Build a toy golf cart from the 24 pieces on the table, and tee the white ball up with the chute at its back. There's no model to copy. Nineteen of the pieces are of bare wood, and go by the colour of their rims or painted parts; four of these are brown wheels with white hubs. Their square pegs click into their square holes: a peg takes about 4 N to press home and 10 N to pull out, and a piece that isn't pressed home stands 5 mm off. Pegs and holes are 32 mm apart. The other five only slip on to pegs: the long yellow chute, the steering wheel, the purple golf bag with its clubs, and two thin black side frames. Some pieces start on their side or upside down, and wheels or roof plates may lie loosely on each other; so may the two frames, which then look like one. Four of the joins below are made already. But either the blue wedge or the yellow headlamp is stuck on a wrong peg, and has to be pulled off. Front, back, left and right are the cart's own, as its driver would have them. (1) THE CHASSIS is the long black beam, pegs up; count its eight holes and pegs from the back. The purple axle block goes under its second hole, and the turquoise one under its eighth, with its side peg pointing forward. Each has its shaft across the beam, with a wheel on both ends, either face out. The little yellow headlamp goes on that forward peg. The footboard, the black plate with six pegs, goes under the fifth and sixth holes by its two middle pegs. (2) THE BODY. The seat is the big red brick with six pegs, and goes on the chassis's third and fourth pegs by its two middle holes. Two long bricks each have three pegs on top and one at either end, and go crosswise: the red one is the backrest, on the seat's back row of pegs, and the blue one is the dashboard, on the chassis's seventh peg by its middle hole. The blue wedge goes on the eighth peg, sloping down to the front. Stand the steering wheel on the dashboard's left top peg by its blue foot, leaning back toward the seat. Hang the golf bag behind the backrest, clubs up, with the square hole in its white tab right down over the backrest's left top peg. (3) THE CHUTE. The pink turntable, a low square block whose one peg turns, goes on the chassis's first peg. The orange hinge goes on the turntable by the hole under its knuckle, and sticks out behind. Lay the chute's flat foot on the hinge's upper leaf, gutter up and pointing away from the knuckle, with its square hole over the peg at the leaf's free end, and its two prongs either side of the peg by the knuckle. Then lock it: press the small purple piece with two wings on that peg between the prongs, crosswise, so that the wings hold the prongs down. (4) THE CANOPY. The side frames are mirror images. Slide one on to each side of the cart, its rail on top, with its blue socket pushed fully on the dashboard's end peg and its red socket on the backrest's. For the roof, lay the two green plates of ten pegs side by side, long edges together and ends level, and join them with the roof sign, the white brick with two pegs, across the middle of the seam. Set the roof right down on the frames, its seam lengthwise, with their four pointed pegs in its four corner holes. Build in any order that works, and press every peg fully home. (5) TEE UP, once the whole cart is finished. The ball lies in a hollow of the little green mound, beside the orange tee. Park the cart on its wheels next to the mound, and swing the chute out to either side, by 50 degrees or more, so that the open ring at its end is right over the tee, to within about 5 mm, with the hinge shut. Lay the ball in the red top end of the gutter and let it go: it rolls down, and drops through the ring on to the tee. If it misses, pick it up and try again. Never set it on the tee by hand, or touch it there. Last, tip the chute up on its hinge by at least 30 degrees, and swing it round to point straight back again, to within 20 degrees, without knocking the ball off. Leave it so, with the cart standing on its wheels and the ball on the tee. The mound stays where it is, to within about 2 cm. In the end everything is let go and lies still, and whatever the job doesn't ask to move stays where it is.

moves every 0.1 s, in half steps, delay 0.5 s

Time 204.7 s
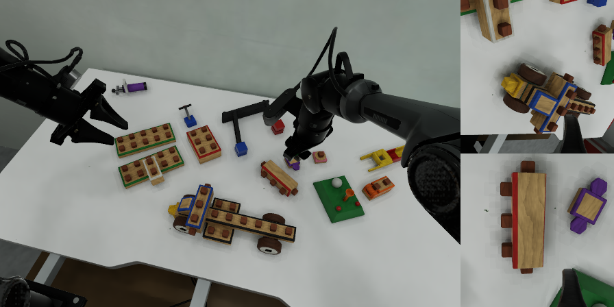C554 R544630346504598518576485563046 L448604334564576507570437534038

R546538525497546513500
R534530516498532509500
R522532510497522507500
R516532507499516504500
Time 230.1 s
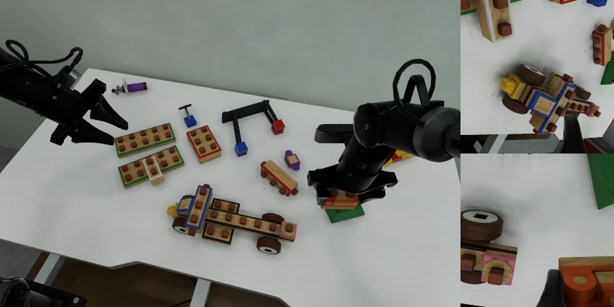C554 R548624307500600498600500494063 L448604334564576507570437534037

R484522499504508499490
R488526500502506500490
R492528500
R496526499
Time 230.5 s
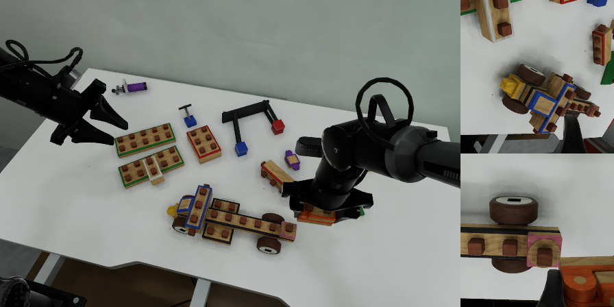C554 R539626302500600499598499483063 L448604334564576507570437534037

R496522501500502500490
R496520501
R496518501502504500490
R496518501
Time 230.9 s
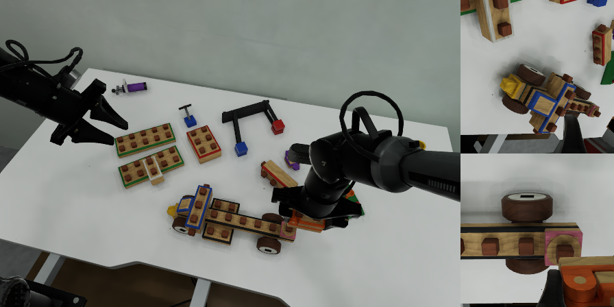C554 R536629301500600500598500480063 L448604334564576507570437534037

R496516503
R501510504
R503506504
R503504504
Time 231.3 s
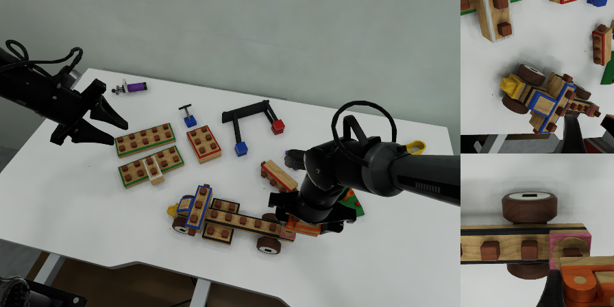C554 R535633300500600500598500479063 L448604334564576507570437534037

R503504504
R503504504
R503502504
R503500504
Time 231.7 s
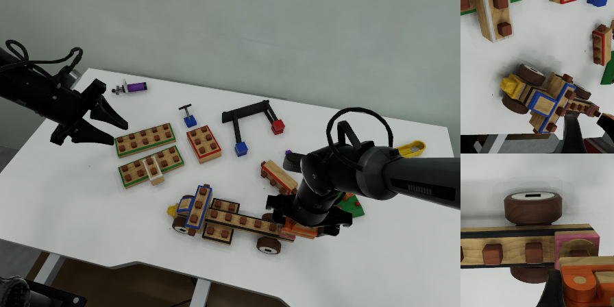C554 R535634300500600500597500478063 L448604334564576507570437534037

hold
hold
R501502506
R502504508
R502506508
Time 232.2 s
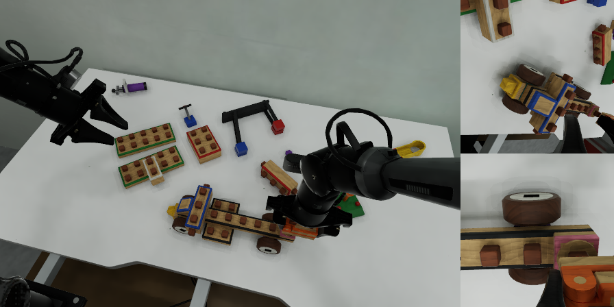C554 R535635300500600500598500478063 L448604334564576507570437534037

R500504508
R500502508
R501500506
R501498506
R501498506
R501498506
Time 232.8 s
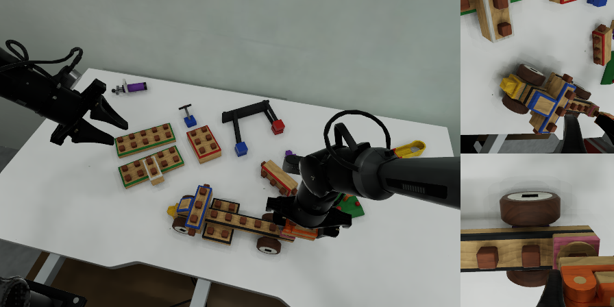C554 R535636300501600500598499478063 L448604334564576507570437534037

R501498506
R501498504
R501498504
hold
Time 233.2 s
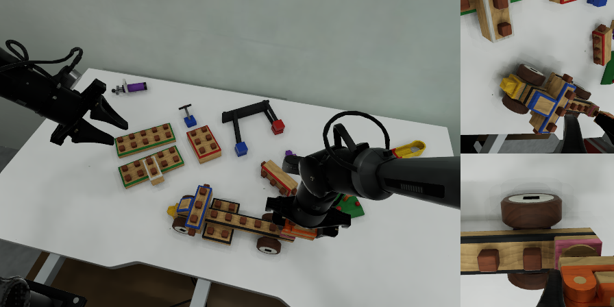C554 R535636300501600500598499478063 L448604334564576507570437534037

hold
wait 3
R498502498
R496506499
R496508499
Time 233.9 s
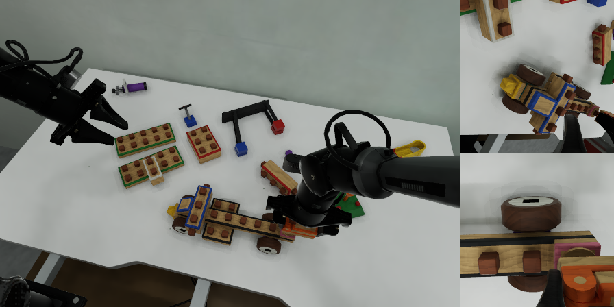C554 R535636301500600500598500478063 L448604334564576507570437534037

R498512498
R498508498
R498506498
R498504498
R498504498
R498504498
R498502498
hold
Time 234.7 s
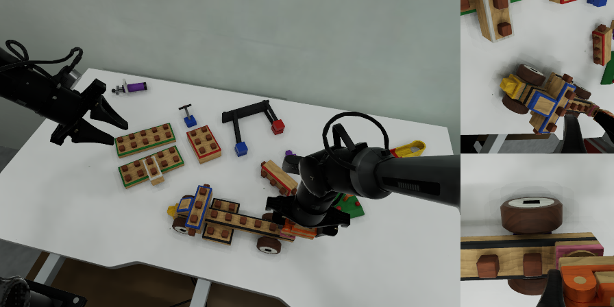C554 R535637301500600500598500478063 L448604334564576507570437534037

hold
R503512495496500499490
R507522493494500499490
R505520493494500499490
R506520489492500500490
R507520484491500498490
R507518486491500498490
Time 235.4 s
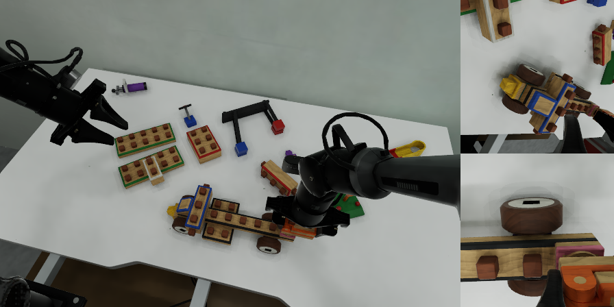C554 R535638301500600500598500478063 L448604334564576507570437534037

R507516486491502498490
R503504493496502501490
R498492502500502502490
R498494502
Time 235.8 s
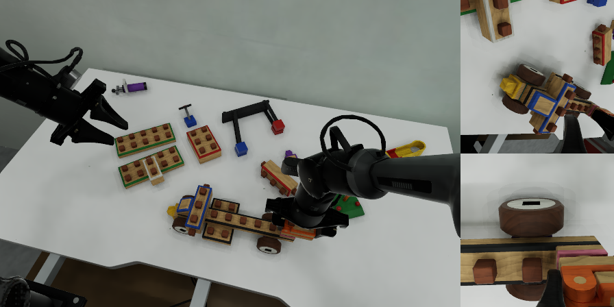C554 R535639301500600500598500479063 L448604334564576507570437534037

R498496502
R498496502
R498496502
R498496502
R498496502
R500496502
R500496500
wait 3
R500498500500500500514
R498498500500500500511
R498498500500500500509
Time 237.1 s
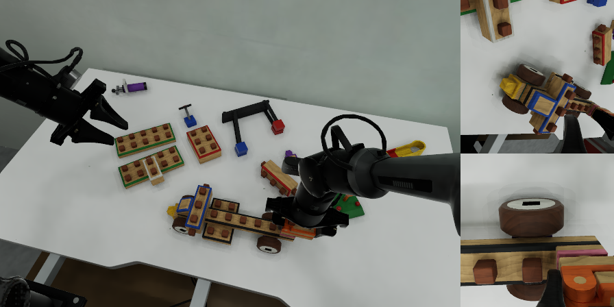C554 R535639301500600500598500479063 L448604334564576507570437534037

hold
R501500496
R501500496
hold
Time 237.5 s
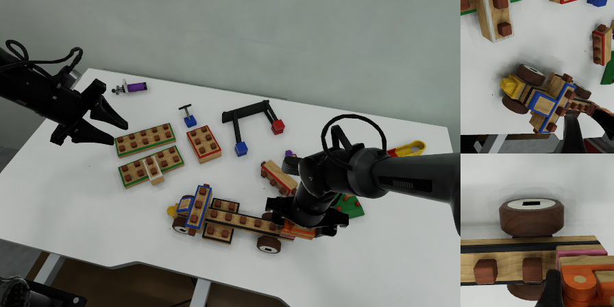C554 R535639302500600500598500479073 L448604334564576507570437534037

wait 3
R502472498
R502442498
R514414507498490498500
R522400520497480496500
R541420532494468493500
R553444538494460491500
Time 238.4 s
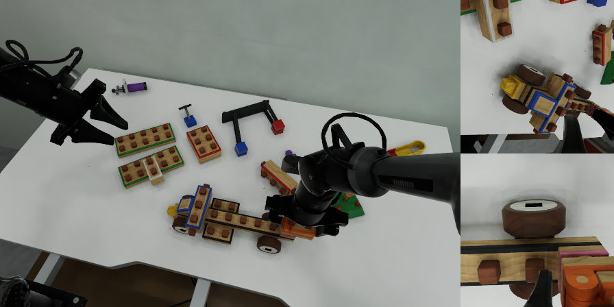C554 R535637302500600500598500479073 L448604334564576507570437534037

R560468543494454489500
R564480544494450489500
R564492544491450487500
R564500544491450487500
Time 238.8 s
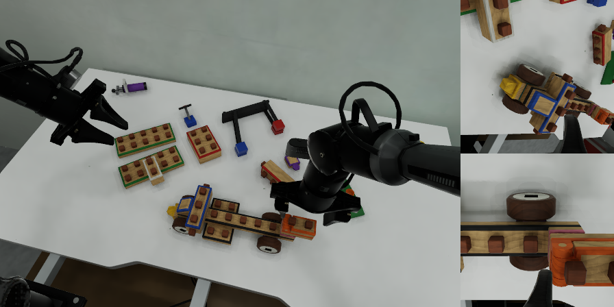C554 R538622305501600498599499489073 L448604334564576507570437534037

R565504546491450487500
R565506546491450487500
R565506546491450487500
R565508546491450487500
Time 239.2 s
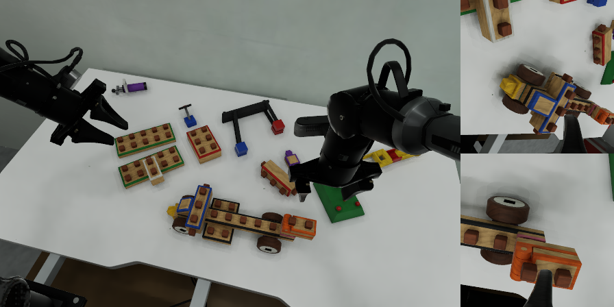C554 R547617312506600496599495515073 L448604334564576507570437534037

R566510546491450487500
R566512546491450487500
R566514546491452487500
R565516546491452487500
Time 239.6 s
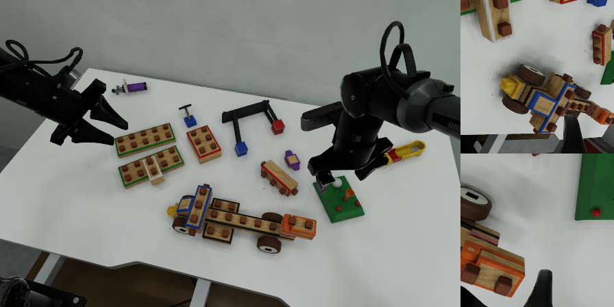C554 R557617319512599494591492541073 L448604334564576507570437534037

R565518546491452487500
R566518546491450487500
R566520546491450487500
R567522548491450487500
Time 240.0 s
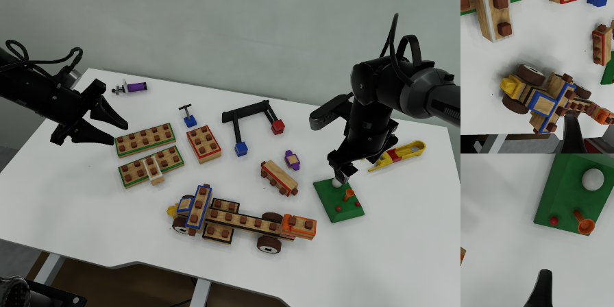C554 R565619326518598494578490561073 L448604334564576507570437534037

R565524548493452487500
R565526550493452487500
R566526552495450487500
R564528554496450489500
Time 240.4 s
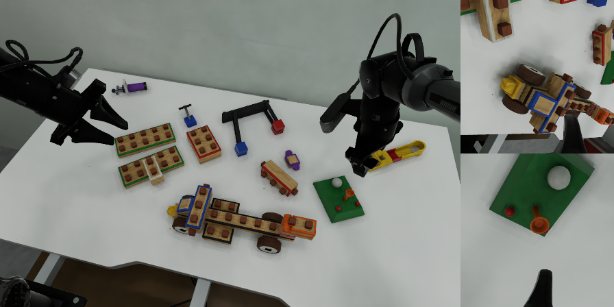C554 R574621333524597495559490580073 L448604334564576507570437534037

R564530554496450489500
R564532554494450489500
R566538554494450489500
R566540552493450487500
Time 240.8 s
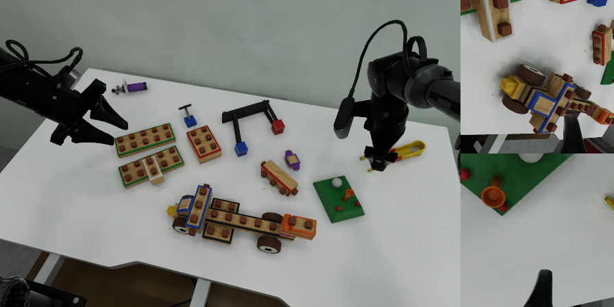C554 R585625340530595498533492594073 L448604334564576507570437534037

R563546550495450487500
R559546547496454489500
R546538537498464490500
R535538530499474494500
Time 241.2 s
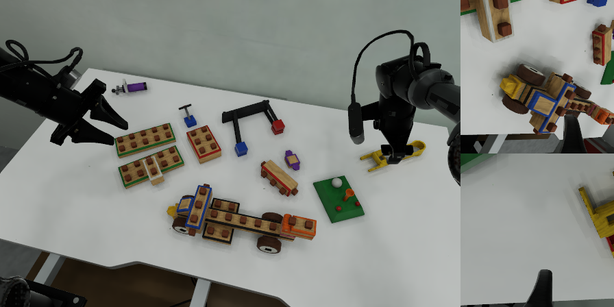C554 R593630347533594502510495599073 L448604334564576507570437534037

R526536525499480494500
R522536520499484496500
R520532516501486496500
R519526514501488496500
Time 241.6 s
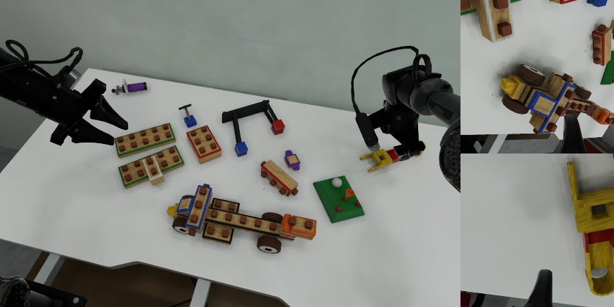C554 R602637353536593507485498599073 L448604334564576507570437534037

R517522515501490496500
R515520513501490496500
R515520513501492496500
R517520513501492496500
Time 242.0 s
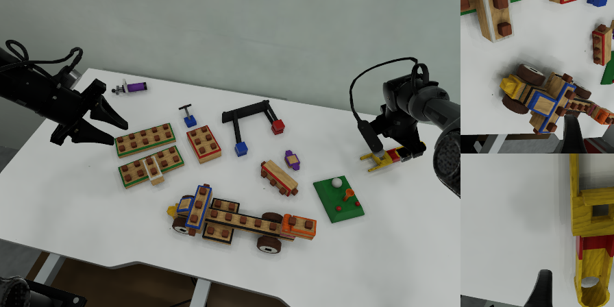C554 R604642356536593509477500597073 L448604334564576507570437534037

R515518511501492496500
R514512509501494496500
R512506508502496498500
R509504506
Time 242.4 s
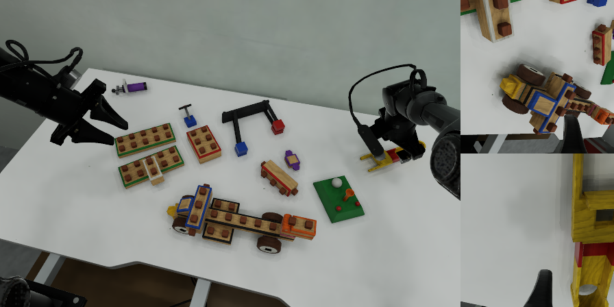C554 R605645357537592510474500596073 L448604334564576507570437534037

R509504506
R507504507
R507504505
R505502503
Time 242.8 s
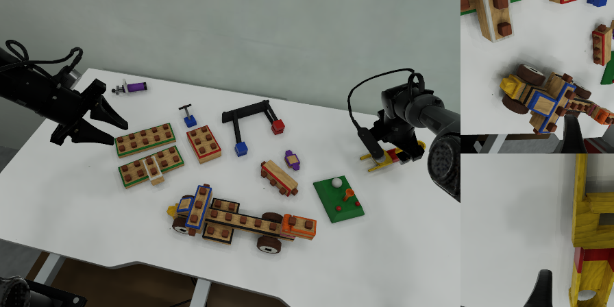C554 R606647357537592510472501596073 L448604334564576507570437534037

hold
hold
hold
hold
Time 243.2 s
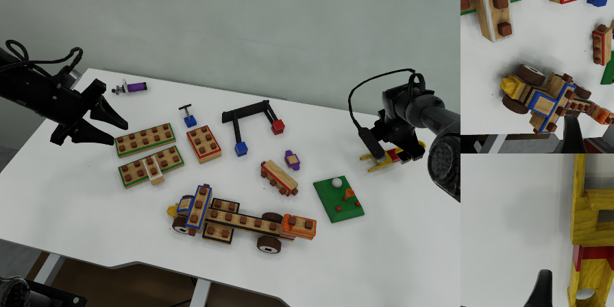C554 R607647358537592511471500596073 L448604334564576507570437534037

R507514503500498500473
R511526504500498500473
R513532503500500500485
R511528504
R509522504
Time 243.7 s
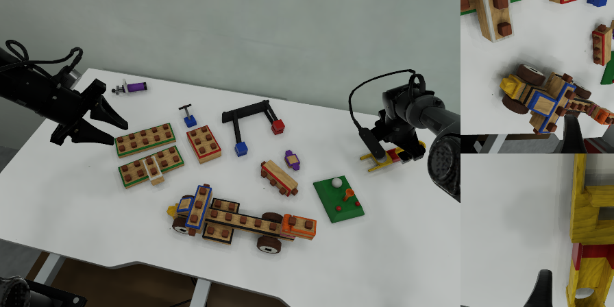C554 R607647358538592512471500596067 L448604334564576507570437534037

R507516505
R507516503
R507516503
R507516503
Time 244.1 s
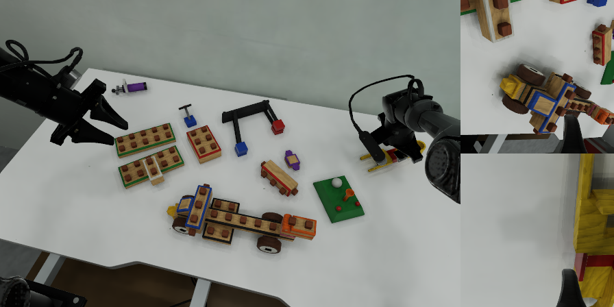C554 R609652359537592511470500596046 L448604334564576507570437534037

R506512501
R504504499
R502500500
hold
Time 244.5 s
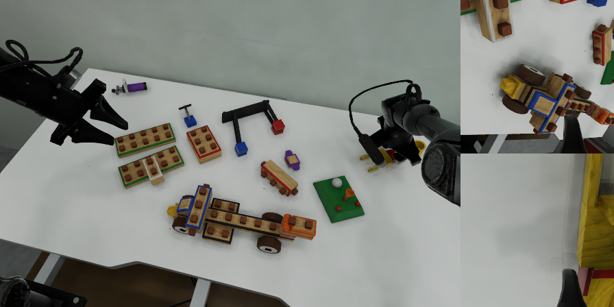C554 R610655359537592512471500596046 L448604334564576507570437534037

hold
R500500500500500500460
R500500500500500500460
R500500500500500500469
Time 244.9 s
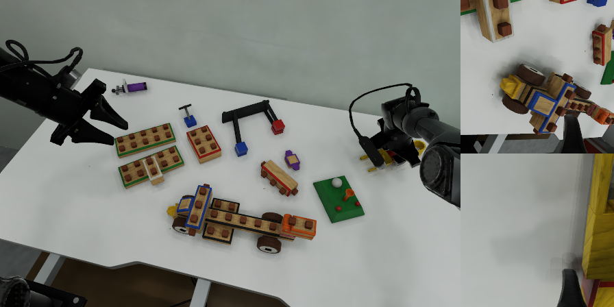C554 R611656359537592512471500596046 L448604334564576507570437534037

R500500500500500500470
R500500500500500500470
hold
hold
hold
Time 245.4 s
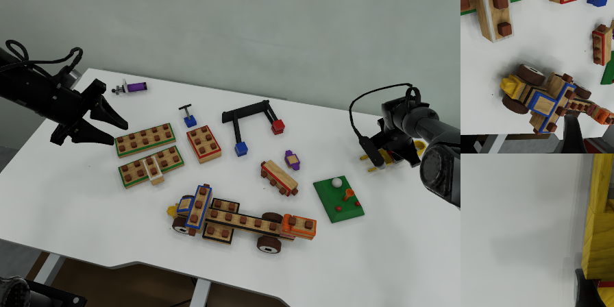C554 R611656359537592512471500596031 L448604334564576507570437534037

hold
R500470500
R498442498
R487406486500504502490
R474384473501508504490
R451388451499512506490
R432400436498516509490
R423424432496518511490
R423444434496518511490
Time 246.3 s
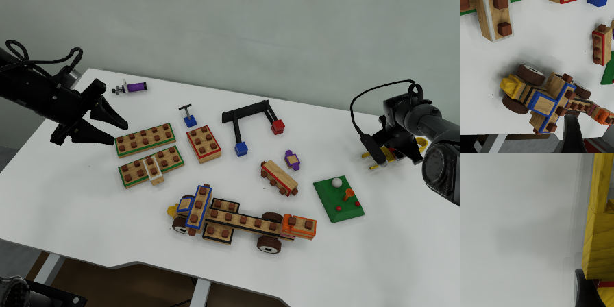C554 R611647359538592513470499595032 L448604334564576507570437534037

R430454437498516511490
R432462436498516511490
R431464434498518511490
R429466435498518511490
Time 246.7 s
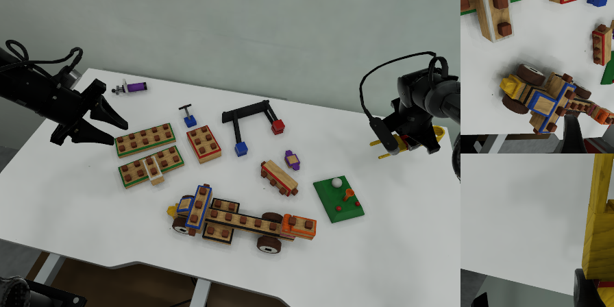C554 R605632352537592511476498597032 L448604334564576507570437534037

R429468433498518509490
R429472433498518509490
R429474431496518511490
R429478431496518511490
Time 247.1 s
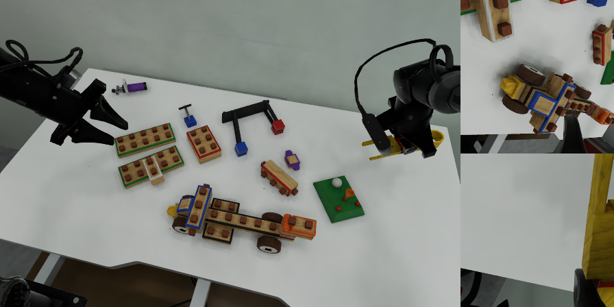C554 R594624342533594508484497599032 L448604334564576507570437534037

R428482429496518511490
R428484427498518511490
R428488427496520509490
R428490427496520509490
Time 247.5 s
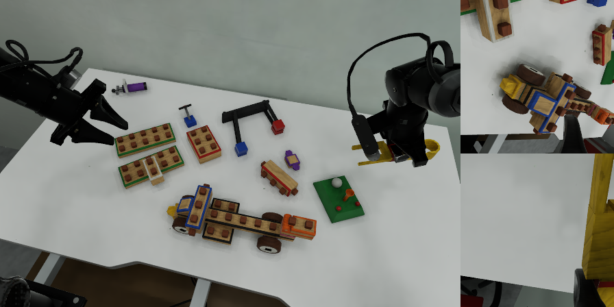C554 R584618332530595505492497600032 L448604334564576507570437534037

R428492427496520509490
R427498425496518511490
R429504423496518511490
R429508425496518511490
